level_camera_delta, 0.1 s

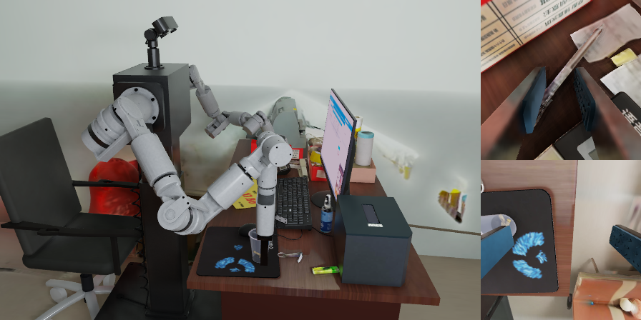R 68 638 1016, 0 100 2, -9 2 -100, 94. L 205 721 1984, 35 82 46, 76 3 -65, 26. Camera 743, 0 34 94, 100 0 0

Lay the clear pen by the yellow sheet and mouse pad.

R499502499500500500500 L499505501501500499474
